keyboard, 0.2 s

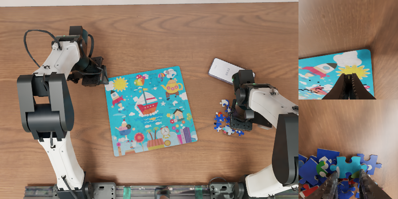R 307 870 211, 17 98 -9, -21 -5 -98, 25. L -176 844 365, 35 93 -4, 7 1 100, 0. Camera 890, -1 95 33, 100 2 0

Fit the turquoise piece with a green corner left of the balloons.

R> r12 w6 i3 x5
